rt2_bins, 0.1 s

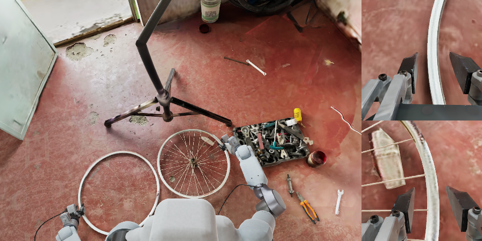R 611 -186 49, 52 39 -76, 60 -80 0, 40. L 194 718 23, 60 22 -77, 36 -93 1, 39. Camera 23 -30 1634, 43 6 -90, 2 -100 -6

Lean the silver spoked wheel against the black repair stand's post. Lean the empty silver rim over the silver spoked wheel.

0 130 129 126 128 128 128 158 130 129 126 128 128 128 158
